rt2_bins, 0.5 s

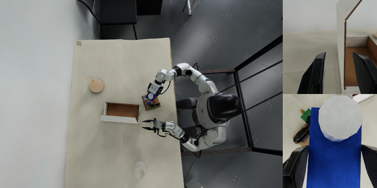R 312 -173 120, 33 46 -83, 80 -59 -1, 60. L 395 34 145, 98 -19 0, -19 -98 -5, 31. Camera 417 89 1143, -2 -25 -97, -100 10 0

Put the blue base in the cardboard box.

0 128 128 128 128 128 128 119 131 124 126 115 134 133 164
